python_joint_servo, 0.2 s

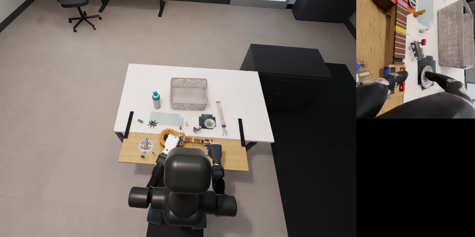R joints -1 -10 4 -36 -78 5 17, 406 -160 155, 70 42 -58, 64 0 77, 23, tips -16 95 167, -16 143 177, -33 104 137, -39 104 115, -53 104 115. L joints -10 2 -18 -24 82 2 -20, 425 40 130, 39 -61 -69, 69 -30 66, 15, tips 42 112 146, 41 157 144, 50 116 106, 63 116 91, 86 113 82. Camera -88 29 1286, 52 3 -86, 8 -100 2
right.servo_j([-0.023, -0.169, 0.076, -0.621, -1.353, 0.082, 0.303])
right.gripper.move(0.023)
right.move_thumb(-0.016, 0.095, 0.167)
right.move_index(-0.016, 0.143, 0.177)
right.move_middle(-0.033, 0.104, 0.137)
right.move_ring(-0.039, 0.104, 0.115)
right.move_little(-0.053, 0.104, 0.115)
left.servo_j([-0.174, 0.035, -0.313, -0.421, 1.433, 0.034, -0.344])
left.gripper.move(0.015)
left.move_thumb(0.042, 0.112, 0.146)
left.move_index(0.041, 0.157, 0.144)
left.move_middle(0.050, 0.116, 0.106)
left.move_ring(0.063, 0.116, 0.091)
left.move_little(0.086, 0.113, 0.082)

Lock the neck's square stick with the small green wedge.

right.servo_j([-0.051, -0.251, -0.018, -0.636, -1.255, 0.086, 0.385])
right.gripper.move(0.029)
right.move_thumb(-0.016, 0.096, 0.167)
left.servo_j([-0.238, 0.059, -0.265, -0.438, 1.358, 0.048, -0.505])
left.gripper.move(0.000)
left.move_thumb(0.042, 0.111, 0.147)
